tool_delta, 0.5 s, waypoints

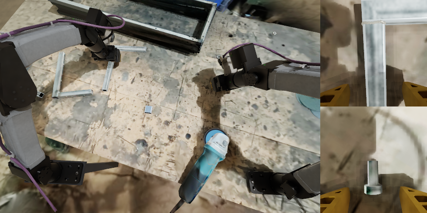R 257 562 314, -10 91 40, 97 -1 25, 49. L -246 553 446, 2 95 32, 100 0 -8, 51. Camera 577, -2 94 34, 100 2 0

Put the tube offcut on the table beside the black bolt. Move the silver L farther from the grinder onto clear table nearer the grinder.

R541447412512505475509 L509474410501501497501
